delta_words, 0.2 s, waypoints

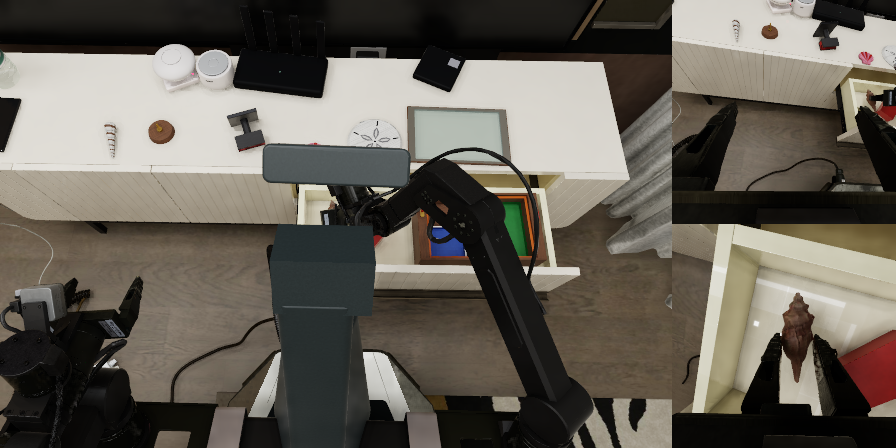R 7 975 388, -28 86 43, 95 19 24, 29. L -338 693 167, 3 41 91, 99 -14 3, 101. Camera 1069, 1 93 36, 100 -1 0

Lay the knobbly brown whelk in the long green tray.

R right 23 up 28 near 13 tipaway 1 cw 1 close 6 L tipaway 0
